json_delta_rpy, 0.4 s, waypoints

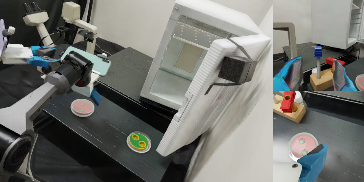R 330 -202 227, 60 15 -79, 23 -97 -1, 109. L 391 -6 295, 79 -61 3, -61 -79 -1, 45. Camera -268 -525 775, 81 18 -56, 39 -87 29

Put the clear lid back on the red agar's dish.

{"right": {"position": {"x": -2.0, "y": 0.6, "z": 13.5}, "rotation": {"roll": 1.1, "pitch": -4.2, "yaw": -0.1}, "grip": 0.81}, "left": {"rotation": {"roll": -0.1, "pitch": 0.0, "yaw": 0.0}}}
